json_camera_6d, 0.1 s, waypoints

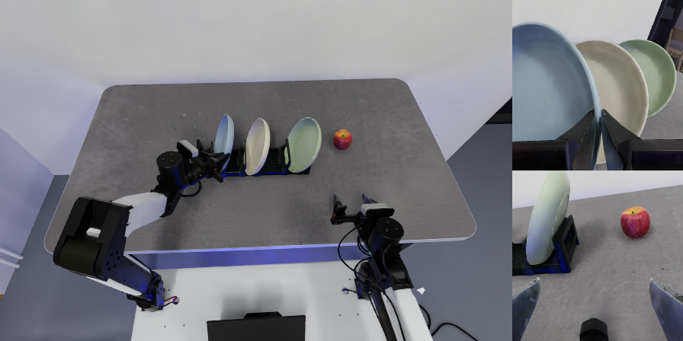R 279 80 817, -17 -67 72, 97 0 23, 88. L -91 -45 830, 73 -45 51, 68 46 -58, 5. Camera 839, 1 -55 -84
{"right": {"position": [0.279, 0.080, 0.817], "rotation": [0.150, -0.740, -0.655, 0.974, -0.004, 0.227], "gripper": 0.088}, "left": {"position": [-0.091, -0.045, 0.830], "rotation": [-0.030, -0.766, -0.642, 0.678, 0.457, -0.576], "gripper": 0.005}}

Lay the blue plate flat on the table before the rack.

{"right": {"position": [0.279, 0.080, 0.817], "rotation": [0.150, -0.740, -0.655, 0.974, -0.004, 0.227], "gripper": 0.088}, "left": {"position": [-0.074, -0.066, 0.783], "rotation": [-0.032, -0.756, -0.654, 0.679, 0.464, -0.569], "gripper": 0.000}}
